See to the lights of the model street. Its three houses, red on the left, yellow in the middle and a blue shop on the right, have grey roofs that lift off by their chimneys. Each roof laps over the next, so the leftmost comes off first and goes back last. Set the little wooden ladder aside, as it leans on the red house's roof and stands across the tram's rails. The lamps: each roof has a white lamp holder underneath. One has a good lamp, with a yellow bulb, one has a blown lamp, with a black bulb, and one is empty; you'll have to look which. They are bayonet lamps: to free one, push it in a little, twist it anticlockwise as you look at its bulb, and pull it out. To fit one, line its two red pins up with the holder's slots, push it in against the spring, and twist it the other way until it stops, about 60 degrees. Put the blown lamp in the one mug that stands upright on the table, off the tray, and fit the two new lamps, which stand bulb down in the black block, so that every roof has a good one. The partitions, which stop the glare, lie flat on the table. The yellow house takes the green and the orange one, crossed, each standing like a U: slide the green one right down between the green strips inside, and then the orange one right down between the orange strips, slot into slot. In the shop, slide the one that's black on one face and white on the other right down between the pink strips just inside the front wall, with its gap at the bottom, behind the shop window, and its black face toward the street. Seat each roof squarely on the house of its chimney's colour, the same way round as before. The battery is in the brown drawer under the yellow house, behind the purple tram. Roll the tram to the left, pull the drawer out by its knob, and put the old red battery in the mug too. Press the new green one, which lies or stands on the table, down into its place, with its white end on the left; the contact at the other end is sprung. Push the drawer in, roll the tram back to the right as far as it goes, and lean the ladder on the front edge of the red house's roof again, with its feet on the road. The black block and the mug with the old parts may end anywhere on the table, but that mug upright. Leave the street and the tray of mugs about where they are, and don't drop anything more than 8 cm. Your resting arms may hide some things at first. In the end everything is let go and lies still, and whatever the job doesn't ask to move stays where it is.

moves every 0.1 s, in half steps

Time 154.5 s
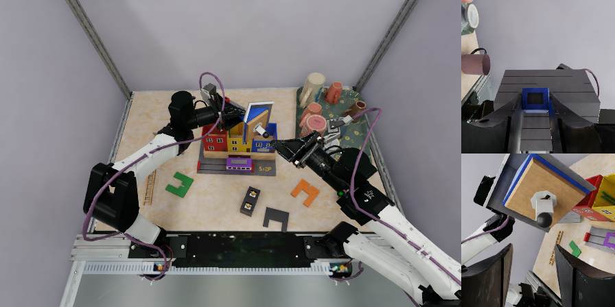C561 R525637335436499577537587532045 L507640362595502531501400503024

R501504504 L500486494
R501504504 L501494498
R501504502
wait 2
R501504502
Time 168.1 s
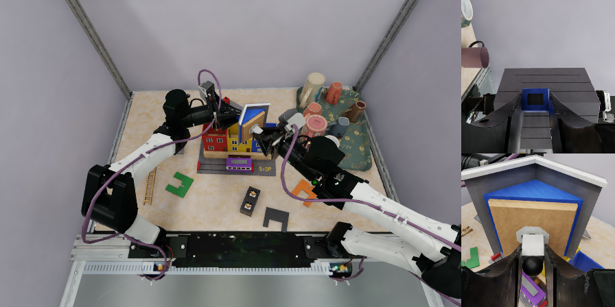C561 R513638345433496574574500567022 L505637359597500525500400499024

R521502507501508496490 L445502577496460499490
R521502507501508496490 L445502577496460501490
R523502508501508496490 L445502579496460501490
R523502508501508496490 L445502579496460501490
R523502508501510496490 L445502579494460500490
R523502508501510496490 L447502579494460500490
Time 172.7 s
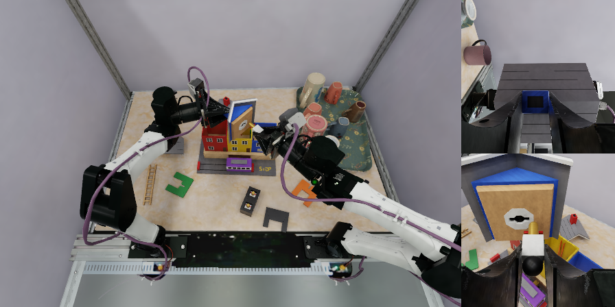C561 R513637346434495575575500566022 L496637362597499524500400497024

R495502495 L481502549498472501490
R496502493 L481502551498470501490
R496502493 L481502551498470501490
R496502493 L483502551498470501490
R496502493 L481502551498470501490
R496502493 L481502551498470501490
R496502493 L481502551498470501490
R493504494 L500500500500500500490
R495506495
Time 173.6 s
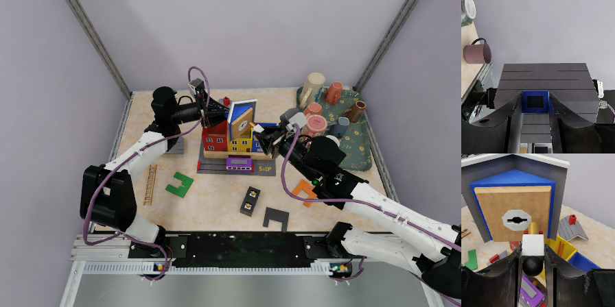C561 R514637346434494575575500566022 L496637360598499521500400497024

R495506497
R495506497 L497500518500490500490
R495506497 L498500524500486500490
R495506497 L498500524500484500490
R495506497 L497500518500488500490
R495506497 L500500506500496500490
R495506497 L500500500500500500490
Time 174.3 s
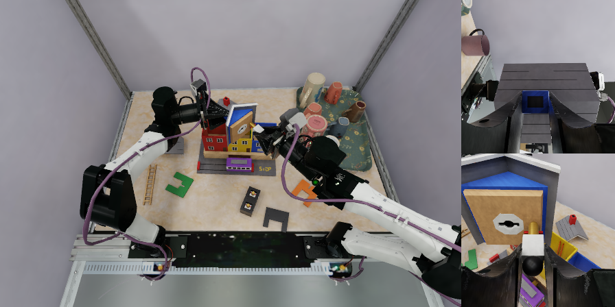C561 R514637345434495575575500566022 L496637358598499517500400497024

R495506497
R494506498
R496506501
R496504501
R496504501
R496504501
R496504501
R496504501
R496504501
R496504501
R496504501
R496504499
R496504499
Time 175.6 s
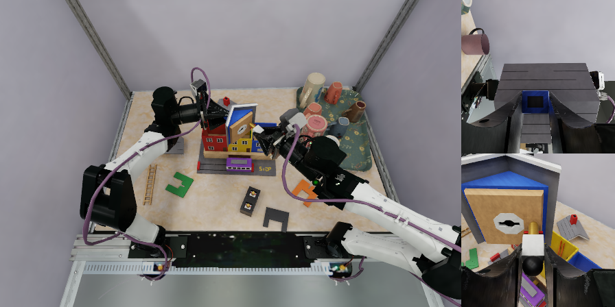C561 R513637345433495574574499567022 L496637358599499517500400497024

R496504499
R496504499 L491500510500494500490
R496504499 L483500516500492500490
R498504499 L471500525500488500490
R498502499 L460500533500484500490
L460500535500484500490
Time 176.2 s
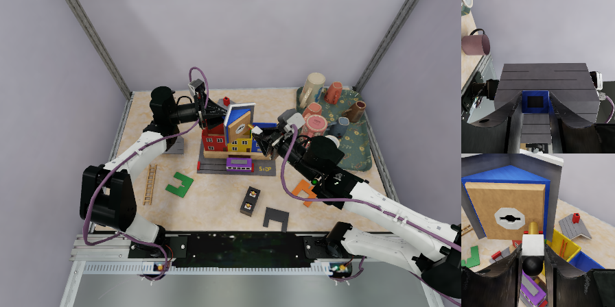C561 R512638345432496573573499568022 L494637359598499518500400497024

R504496501 L462500536500482500490
R506494502 L475500526500486500490
R506494502 L482500520500490500490
R506494502 L487500517500490500490
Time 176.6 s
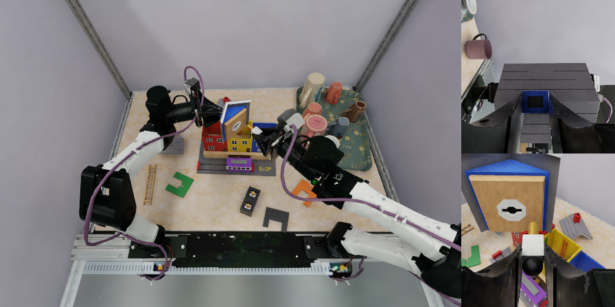C561 R512638345431496573573499569022 L492637361598499520500400497024

R506494502 L487500517500490500490
R506494502 L487500519500490500490
R506494502 L487500519500490500490
R506494502 L487500519498490499490
R506494502 L487500519500490500490
R506494502 L487500519500490500490
R506494502 L487500519500490500490
R506494502 L487500519500490500490
R506494502 L487502519498490499490
R504494501 L487500519498490499490
R520492487 L484528560494472507490
R534490474 L480556600486454515490
R571510481491514494490 L469568651493432525490
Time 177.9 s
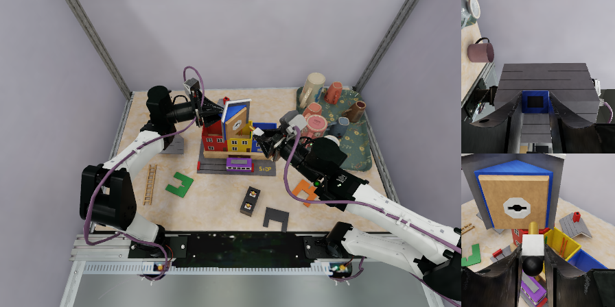C561 R515638343431496573573499569022 L492639365597501526502400499024

R598532498483524485490 L457570689504414534490
R608558538468534473490 L436566707517406548490
R608580571455540466490 L417562710522402557490
R609584574445540463490 L395568700524404568490
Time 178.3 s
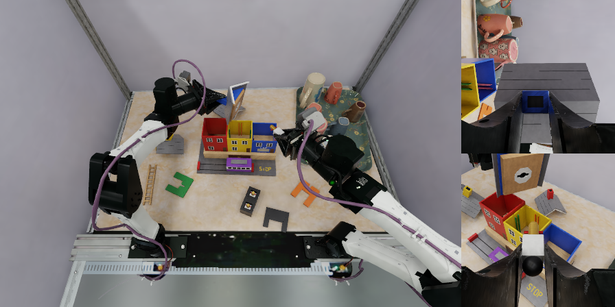C561 R529642346443507582582498558022 L489647386583513555517401498024

R613572560444538469490 L377578689522404574490
R626566533442538475490 L357592670516408583490
R635550514445540482490 L342598655512410588490
R637544496444542485490 L327600635507414595490
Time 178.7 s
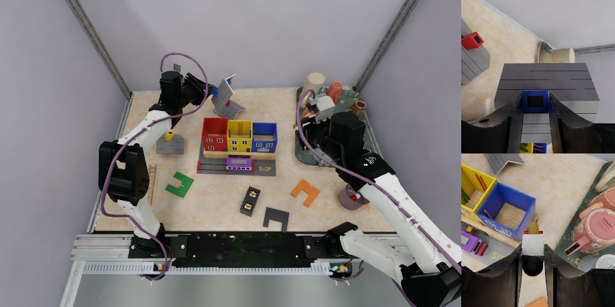C561 R552654357470542586594498534022 L475661412545532584552415504024

R639546482441542489490 L315596615504418598490
R637548459436544492490 L305594592496420602490
R636544444435546496490 L300590572491424605490
R627538423435548502490 L298586547485426606490
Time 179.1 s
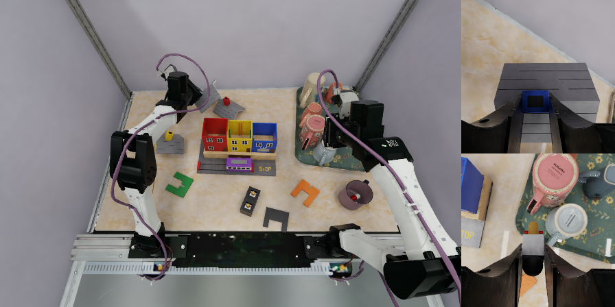C561 R575660354494566575600498509022 L456678425502544590579444525024

R621536409434548506490 L298582528481428607490
R609534392435550512490 L310574509476434599490
R599530381433552518490 L323564496476438593490
R583528369434554522490 L354566489481448574490
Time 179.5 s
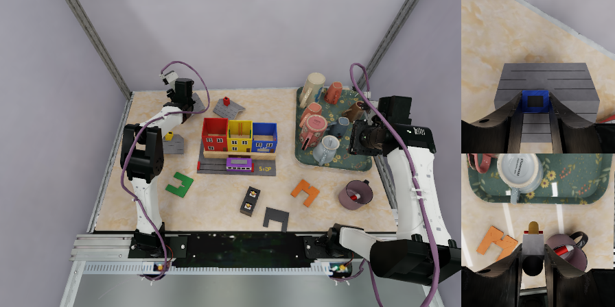C561 R595665341510585551598500481022 L437694427463546581586485548024

R571526361437556527490 L379570487489458557490
R552524371447552528490 L413564492499470537490
R540520386456548528490 L436562492503478521490
R524526430475532518490 L447552488502482515490
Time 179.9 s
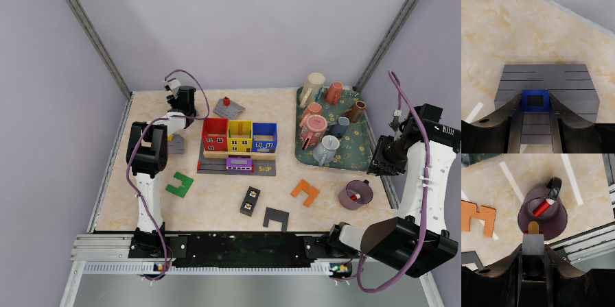C561 R607670324511596526588502453022 L430701428451540577584495555024

R513534466491518510490 L449566481494484515490
R498528485499508504490 L451574475488484513490
R491526485 L454584472482486514490
R488514482493500502490 L463550484488490507490
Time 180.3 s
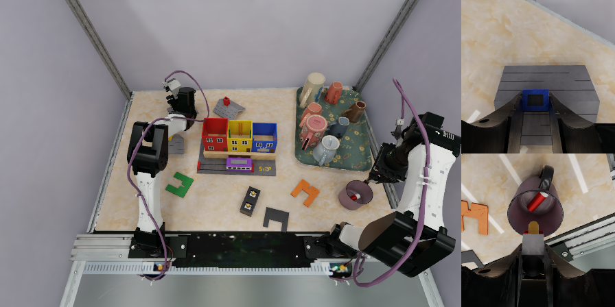C561 R608675321510597522586503449022 L430701429450536579583494556024

R488516476483498502490 L474518497493496502490
R488514476483498504490 L474518495491496502490
R490514477483500504490 L472518495491494502490
R490512477484500504490 L470520494491494502490
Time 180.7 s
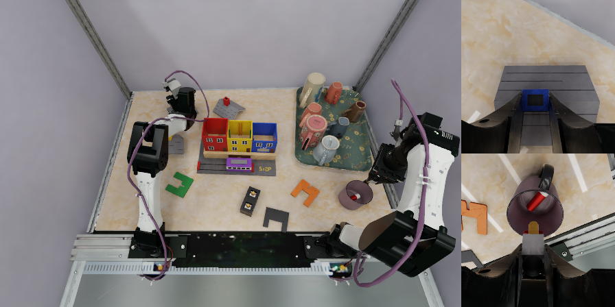C561 R608675321510597521586502450022 L430701429450535579583494555024

R490508477487500503490 L472520495491494502490
R489508479487500503490 L471518492493494504490
R489508479487500503490 L471518492493492504490
R489508479487500503490 L471520492493492504490
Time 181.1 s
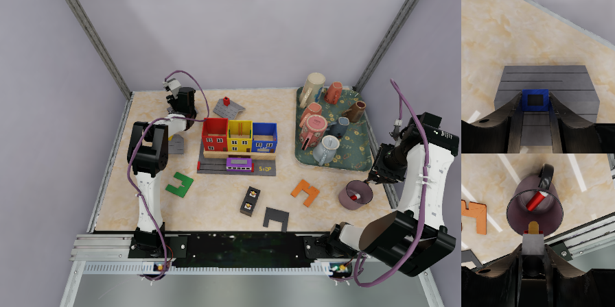C561 R608675321510597520587502450022 L430701429450536579583494555024

R491508477487502503490 L471520492493492502490
R491508477487502503490 L471518492493492502490
R490508481489502503490 L471520492493492504490
R492506483491502504490 L471520492493492504490
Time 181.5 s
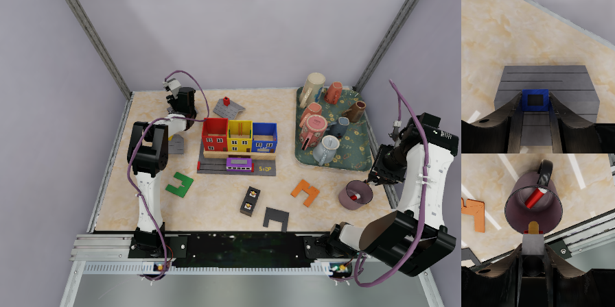C561 R607676320510598518587501450022 L430701429450536579583494555024

R493506486491502504490 L471520492493492504490
R493506486493502502490 L471518492493492502490
R493506488493502502490 L471518492493492502490
R493504488493502502490 L473518493493492502490
R495502488493502502490 L473518493493492502490
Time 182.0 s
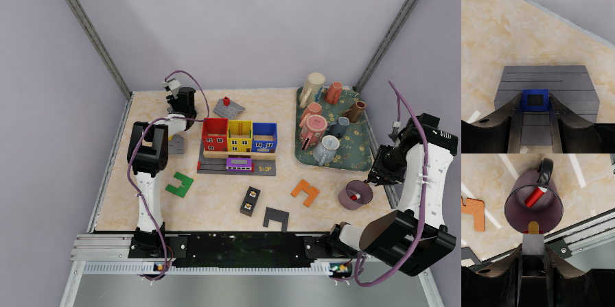C561 R607676320509598517587501450022 L430701429450536579583494555024

R495502488493502502490 L473518493493492502490
R495502488493500502490 L473518493493492502490
R495502488493502502490 L471518492493492502490
R495502488493502502490 L473518493493492502490
R495502488493502502490 L477518492493494502490
R495502488493502502490 L483518494493494504490
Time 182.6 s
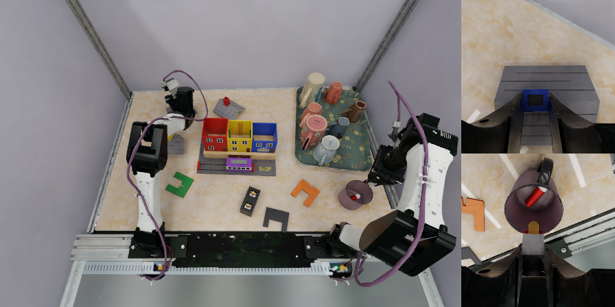C561 R607676320509598517586501450022 L428701429450536579583494556024

R495502488493500502490 L486518492493496504490
R496502491 L486518492493496504490
R498500493 L486518492493496502490
R497500495 L486518492493496502490
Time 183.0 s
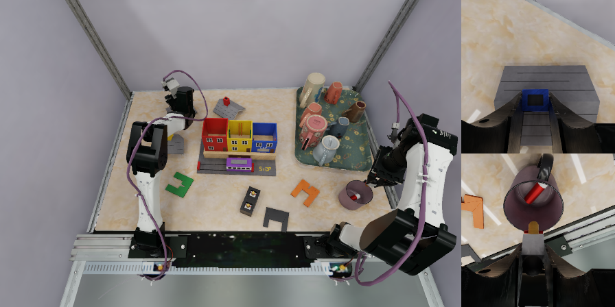C561 R607676319508598515586501450022 L428701429450536579583494556024

R499500496 L486518492493496502490
L486518492493496504490
L486518492493496504490
L486518492495496503490
L487518493495496503490
L487518493495496503490
L486518492495496503490
L487518493495496503490
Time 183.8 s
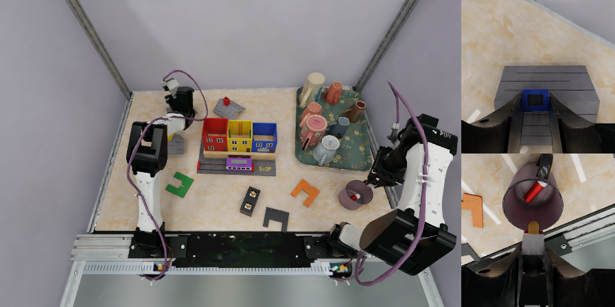C561 R606676318508599515586500450022 L428701429450536578583494556024

L486518492495496503490
L487518493495496505490
L486518492495496503490
L486518492495496503490
L487518493493496504490
L486518492495496505490
L486518492495496503490
L486518492495496503490
L486518492495496503490
L486518492495496503490
L487518493495496503490
L487516493495496503490
L487516493495496503490
L490516491495496503490
L490516491495496503490
L492516492495496503490
L492516492495496503490
L492516492495496503490
L492516492495496503490
L492516492495496503490
L492516492495496503490
L492516492495496503490
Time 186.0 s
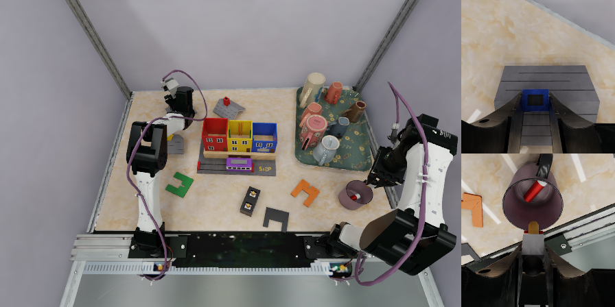C561 R606676318508599514586500450022 L427701429449536578583494556024

L492516492495496503490
L494516492493498502490
L496516493493498502490
L496516493493500502490
L496516493493500502490
L496516493493500502490
L496516493493500502490
L498516493493500502490
L496516493493500502490
L496516493493500502490
R508508518510502494490 L498516493493500502490
R516518535519502490490 L496516493493500502490
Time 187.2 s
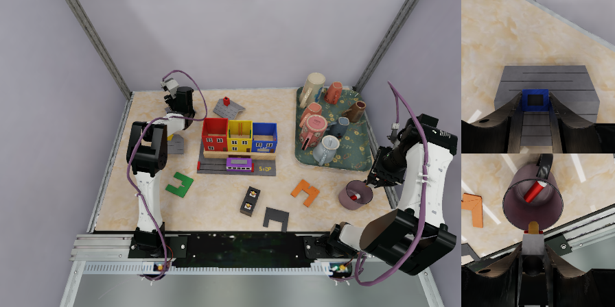C561 R607677319509598515586500450022 L427701429448536578582494557024

R516532533519500489490 L496516493493500502490
R514540526517502490490 L498516493493500502490
R511538521515502491490 L496516493493500502490
R510536519514502493490 L496516493493500502490
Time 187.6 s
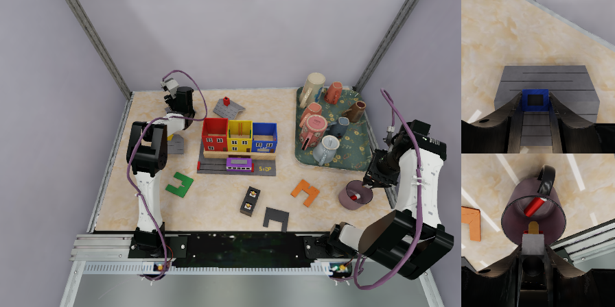C561 R607684321511598519587500450022 L427701429448536578582494557024

R510536517512502493490 L496516493493500502490
R508538517512502495490 L496516493493500502490
R510538517510502494490 L496516493493500502490
R510540517510502494490 L498516493493500502490
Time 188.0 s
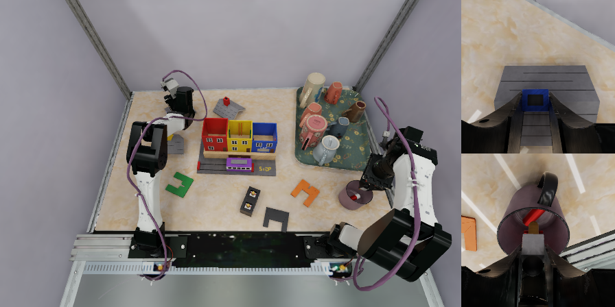C561 R607690321511597520587500450022 L427701429448536578582494557024

R509548515505502497490 L498516493494500500490
R506556510500502500490 L498516493494500500490
R505548505498502501490 L498516493494500500490
R501540502 L498516493493500502490
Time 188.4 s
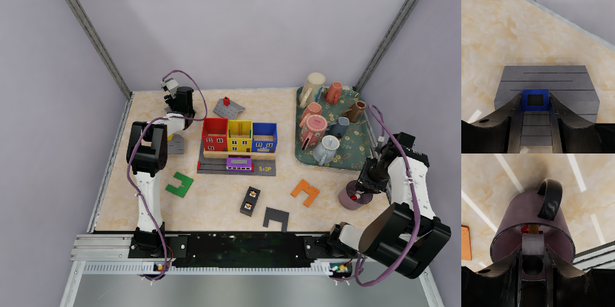C561 R607697321510598518587500450022 L427701429448536578582494557024

R497524495495502503490 L498516493493500502490
R493514486493502504490 L498516493493500502490
R495508488495502503490 L498516493494500500490
R494506490 L498516493494500500490
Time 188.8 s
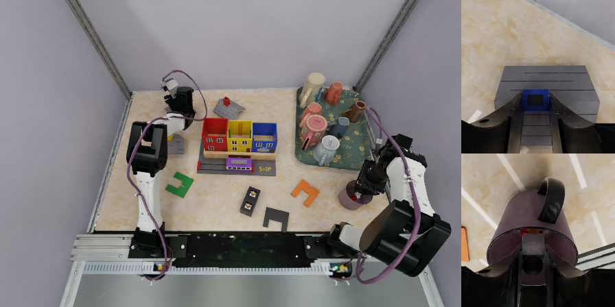C561 R607699320509598516587500450022 L427701429448536578582494557024

R494506490 L498516493494500500490
R496506491 L498514493493500502490
R496506491 L498516493493500502490
R496506493 L498514493493500502490
R496506493 L498514493494500500490
R496506493 L498514493494500500490
R496506493 L498516493494500500490
R496506493 L498514493493500502490
R496504493 L498516493493500502490
R497502495 L498516493493500502490
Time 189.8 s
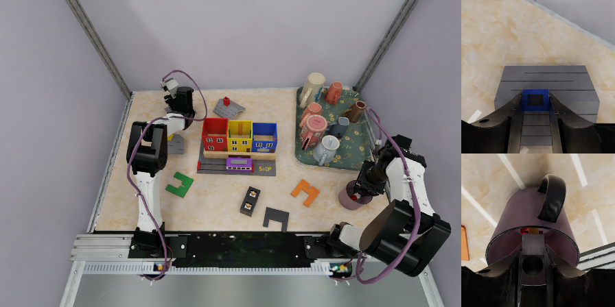C561 R606700319509598515586500450022 L427701429448536578582494557024

R499500496 L498514493494500500490
L498516493494500500490
L498516493494500500490
R501500498500500500514 L498516493493500502527
R501500498500500500512 L498516493493500502527
R501500498500500500511 L498514493493500502525
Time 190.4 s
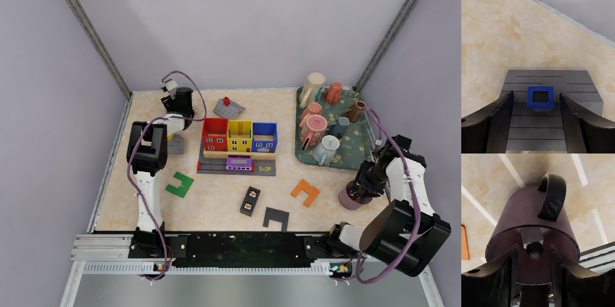C561 R606700319509598515586500449032 L426702429447536577581495558048

L506506493
L516504496496504499500
L519502497496506499500
L519502497496506499500
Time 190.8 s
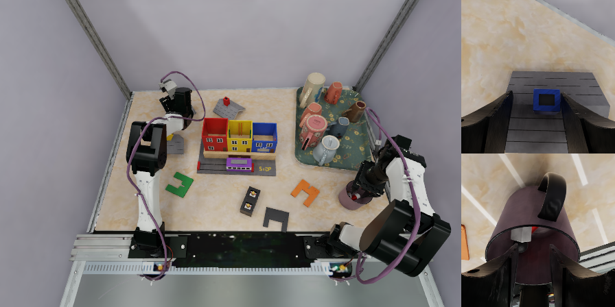C561 R606700319508598515586500449033 L424703429446536576580496559050

R499500496498500501500 L519504497496506499500
R498500493 L519502497496506499500
R497472497500500500500 L519478499501506498500
R500442500502500499500 L519452499507506498500
R498402499505500497500 L519420499511506497500
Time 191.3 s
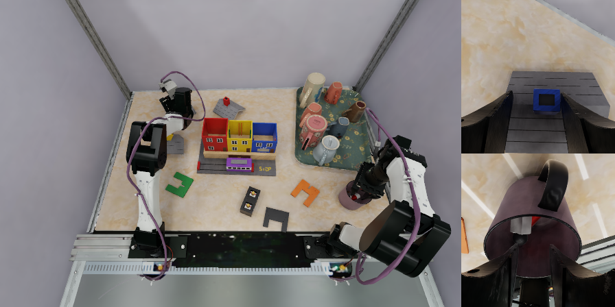C561 R605698317507599512586500449033 L424703429446536576580496559050

R499370504509498496500 L519392497517506496500
R485364533517484506500 L522358493520510495500
R468374554520470518500 L525326492526514494500
R445394610536448522500 L565328449507538498500
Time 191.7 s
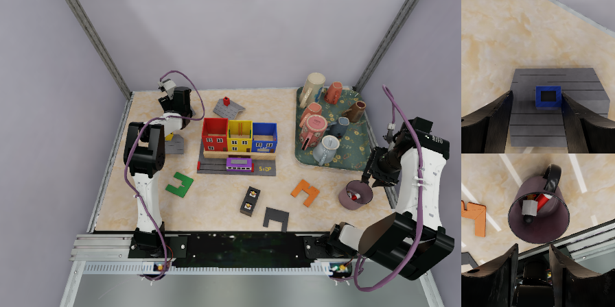C561 R606680321509597521588502452033 L424701426446539574581499559050

R425408656551430526500 L603338405487562501500
R401414667557422527500 L617356361472578505500
R392408664561420528500 L620370341468586504500
R380400651561422528500 L613396335470586503500
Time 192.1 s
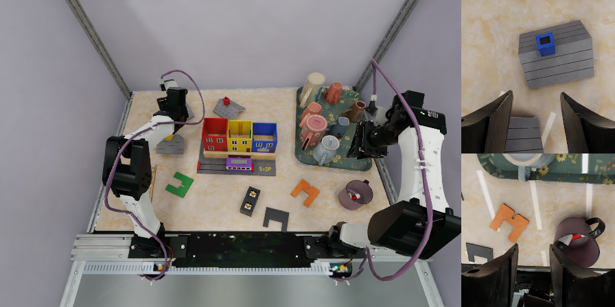C561 R594669341488592538597519485033 L431689407463552577592509538050

R371394638560420530500 L598422327469584500500
R359392623560420532500 L586446326474580497500
R352388610559418534500 L582460327476578496500
R342386591559418534500 L577476330482576491500
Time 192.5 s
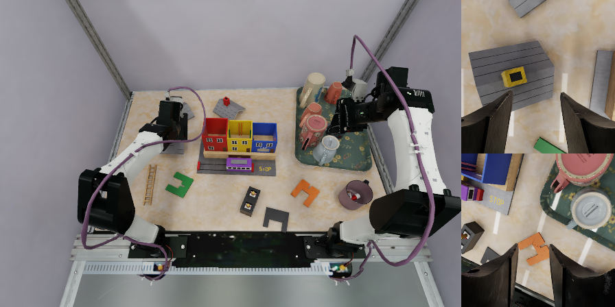C561 R573656359457577547590532530033 L439687375488572569599515501050

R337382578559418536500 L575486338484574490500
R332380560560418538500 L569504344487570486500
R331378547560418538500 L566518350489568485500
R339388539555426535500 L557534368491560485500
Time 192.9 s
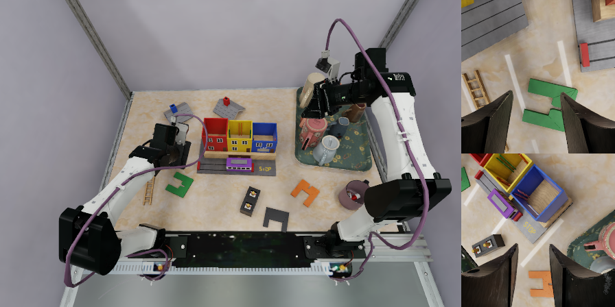C561 R550643368431559541567533566033 L442695348506583555596511473050

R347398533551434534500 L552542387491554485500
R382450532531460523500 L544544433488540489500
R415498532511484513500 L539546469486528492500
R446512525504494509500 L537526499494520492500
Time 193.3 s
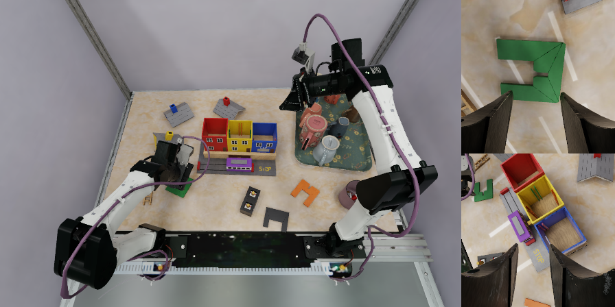C561 R533639371419549533550530581033 L443707333511591539592505461050

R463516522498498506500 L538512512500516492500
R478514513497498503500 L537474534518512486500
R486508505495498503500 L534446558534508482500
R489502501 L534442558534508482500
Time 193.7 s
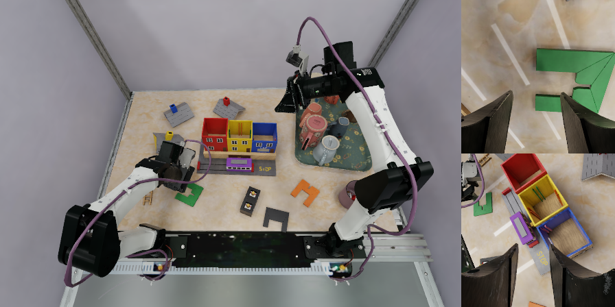C561 R531641371419550531551532580033 L443710332510594533592504460050

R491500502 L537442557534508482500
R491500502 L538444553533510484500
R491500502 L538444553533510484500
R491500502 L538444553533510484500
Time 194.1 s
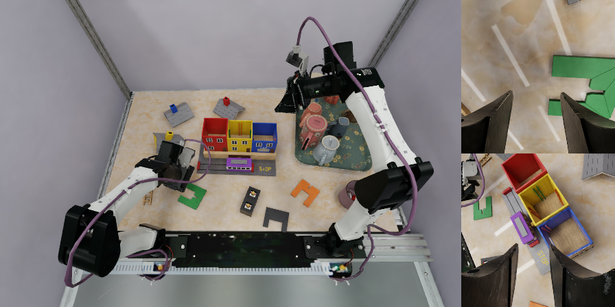C561 R531642371419550531551533580033 L442710333510594534592504461050

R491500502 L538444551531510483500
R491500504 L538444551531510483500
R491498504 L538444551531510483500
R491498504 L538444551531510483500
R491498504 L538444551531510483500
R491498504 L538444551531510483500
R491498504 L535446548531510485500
